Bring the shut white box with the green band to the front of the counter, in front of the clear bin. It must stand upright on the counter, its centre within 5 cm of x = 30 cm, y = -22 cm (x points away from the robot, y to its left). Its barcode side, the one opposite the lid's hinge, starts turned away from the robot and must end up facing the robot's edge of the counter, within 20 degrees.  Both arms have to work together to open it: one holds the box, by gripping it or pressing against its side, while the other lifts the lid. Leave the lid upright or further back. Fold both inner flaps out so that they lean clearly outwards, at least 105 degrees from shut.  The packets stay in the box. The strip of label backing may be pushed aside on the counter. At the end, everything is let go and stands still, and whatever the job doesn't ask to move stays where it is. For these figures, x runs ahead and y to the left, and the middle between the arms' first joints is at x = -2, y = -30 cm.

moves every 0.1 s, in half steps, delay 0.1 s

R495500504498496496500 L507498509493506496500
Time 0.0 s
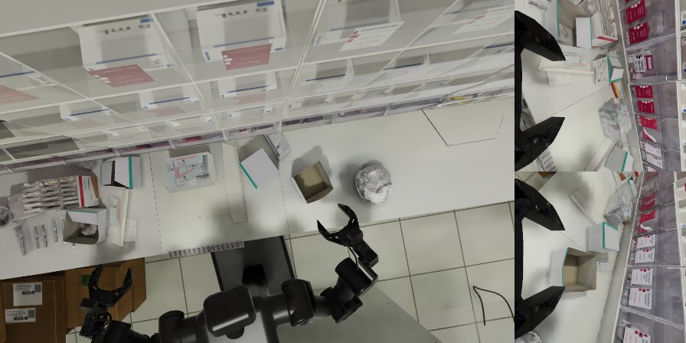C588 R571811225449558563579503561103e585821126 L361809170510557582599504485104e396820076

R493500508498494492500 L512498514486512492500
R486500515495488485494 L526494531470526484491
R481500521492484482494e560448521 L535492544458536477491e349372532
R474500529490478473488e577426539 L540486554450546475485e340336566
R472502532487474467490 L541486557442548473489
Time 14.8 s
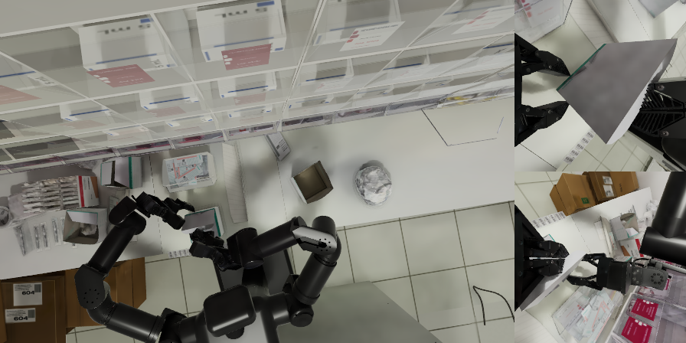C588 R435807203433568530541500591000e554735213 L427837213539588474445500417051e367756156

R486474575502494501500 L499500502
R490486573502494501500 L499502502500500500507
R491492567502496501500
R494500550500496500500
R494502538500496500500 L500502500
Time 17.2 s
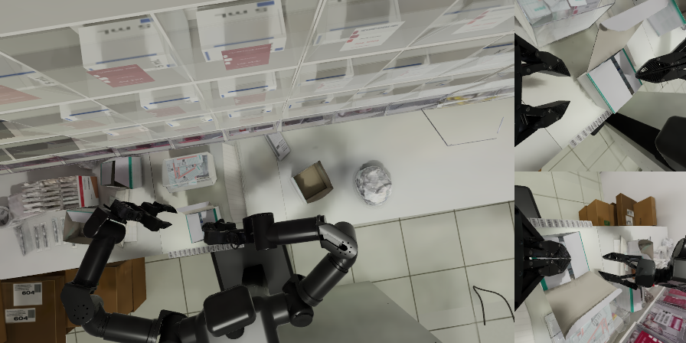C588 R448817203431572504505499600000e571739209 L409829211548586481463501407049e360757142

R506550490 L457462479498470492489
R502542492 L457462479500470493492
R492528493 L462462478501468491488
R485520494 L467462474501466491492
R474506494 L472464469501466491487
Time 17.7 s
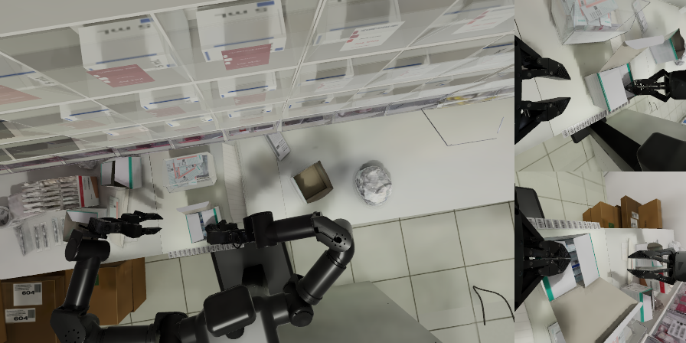C588 R448827201432573502503500600000e569744211 L398821206557582495490501400034e355759124

R469500493 L478462466502466489491
R460480493 L487464462503464490487
R458468492 L493466461503464490491
R450460491 L496468460505466491487
R445462491 L498470460505466491491
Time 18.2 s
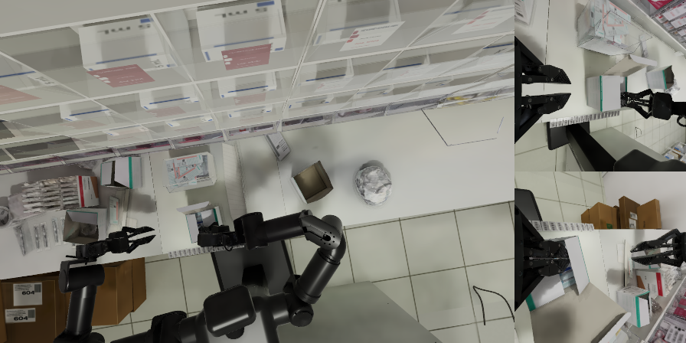C588 R440824198432573501503501600000e559741214 L394813197561578514522500403017e356768103

R437474488 L500472461505468491491
R431486487 L500474465505472491495
R443496487 L499482474503480495492
R455498490 L500486481502486497500
R487492499 L505492491504492498500
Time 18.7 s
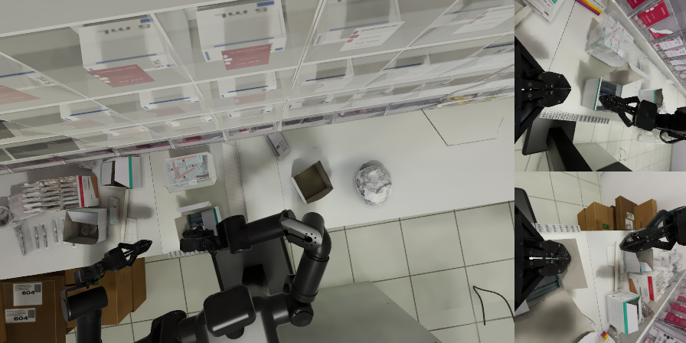C588 R425820195432573502503500600000e546737215 L393808189560574530545500411000e361778087

R511482504 L510496499
R550464513 L536498505
R576450517 L558498511
R599444526e625492465 L590500516
R609448527e637504453 L610500523
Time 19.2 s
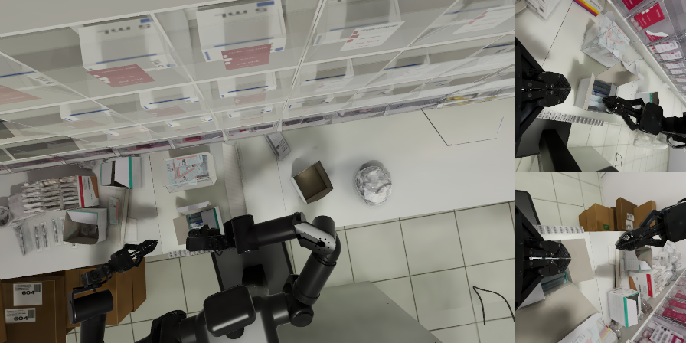C588 R436814198432574501502501600000e557736211 L402808190560572534549500413000e361778088

R621462534 L617502522
R630474535 L615502521
R635484535 L603518519
R635486535 L593532515
R630486535 L576550510
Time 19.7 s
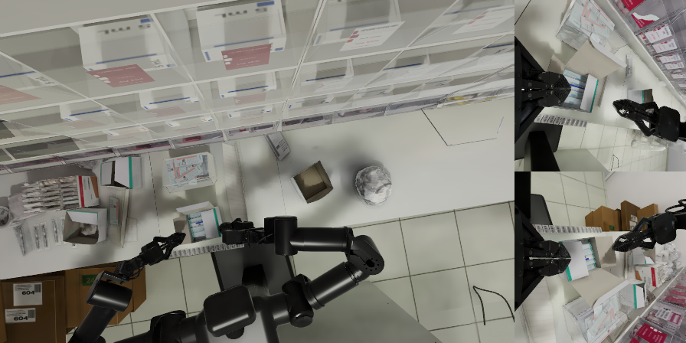C588 R469808206433574501501500600000e591744194 L429809198560572535549501413000e356768101

R624486534 L561560503
R602486528 L537566496
R585486522 L518564492
R561490515 L509552493
R541492513 L507540492
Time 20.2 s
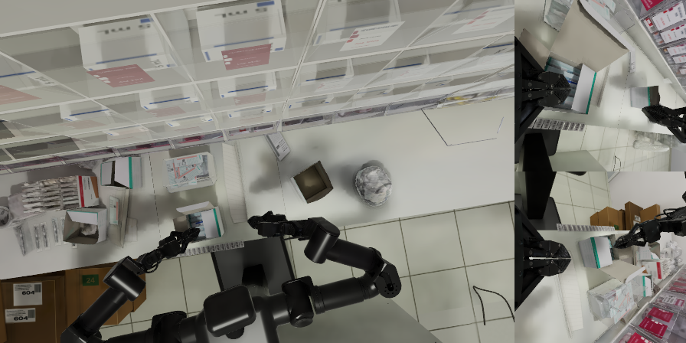C588 R496806212432574501502501600000e609762172 L440823200560573534547502412000e354763111

R520494505 L514526496
R508496502 L521516501
L530506504
L535500504
L538482506
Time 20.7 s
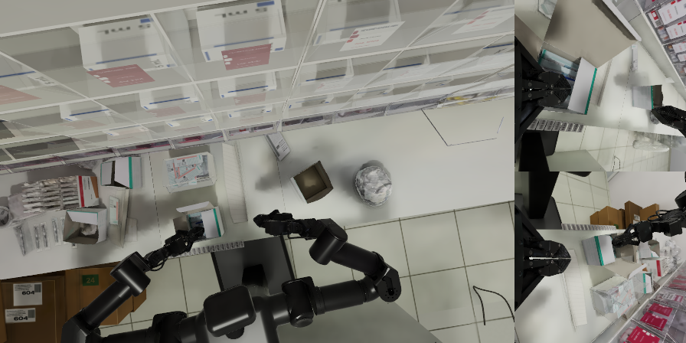C588 R501805214432573502503501600000e611766168 L445827200560573533548501412000e354760116

L540466507
L546462513
L554468515
L561482515
L565496515
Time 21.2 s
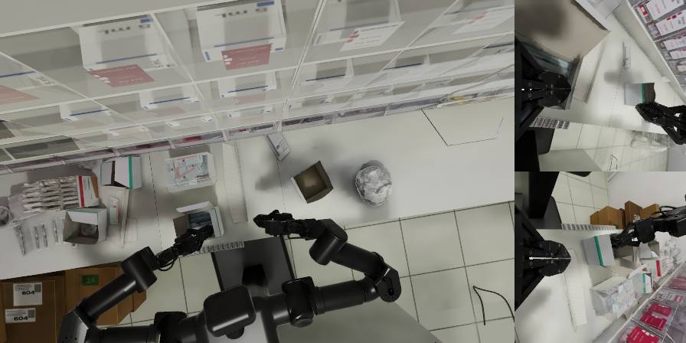C588 R501805214432573502503500600000e611766168 L457820203560572533548500412000e357752129

L553504508
L539504505
L520502502
L507500500
hold
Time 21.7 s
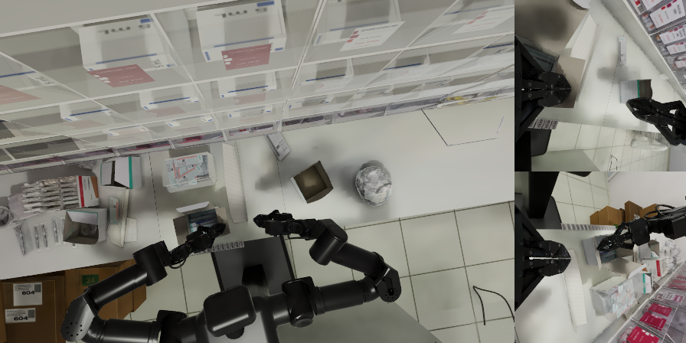C588 R501805214432573502503500600000e611766168 L466820205560573533547501412000e361746140

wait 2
R500500500500500500522 L486484496
R500500500500500500522 L473470495
R500500500500500500540 L445444491500498500514
R500500500500500500530 L426426484500498500506
R500500500500500500540 L402424484505498499515
